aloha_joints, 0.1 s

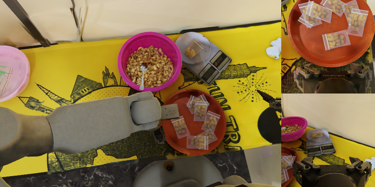R joints -119 73 72 136 19 -32 -37, 310 -348 159, 81 18 -56, 25 -97 4, 102. L joints 155 60 -80 -111 -58 38 17, 308 23 14, -5 -25 -97, -98 21 0, 102. Camera 209 134 868, 27 -9 -96, -33 -94 -1
[2.705, 1.040, -1.397, -1.939, -1.005, 0.657, 0.291, 1.00, -2.085, 1.281, 1.256, 2.372, 0.327, -0.560, -0.638, 1.00]

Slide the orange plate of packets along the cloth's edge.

[2.721, 1.107, -1.410, -1.921, -1.081, 0.636, 0.234, 1.00, -2.085, 1.281, 1.256, 2.372, 0.327, -0.560, -0.638, 1.00]
